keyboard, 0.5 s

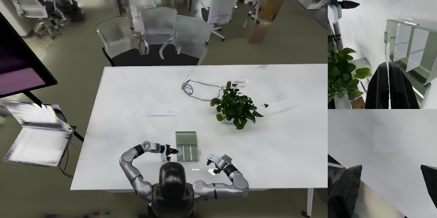R 330 1097 257, -1 100 1, 64 0 77, 66. L 68 1040 343, 86 51 0, -51 86 -2, 1. Camera 1192, -1 83 55, 100 2 0

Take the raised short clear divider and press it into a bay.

R> d1 s1 L> x1
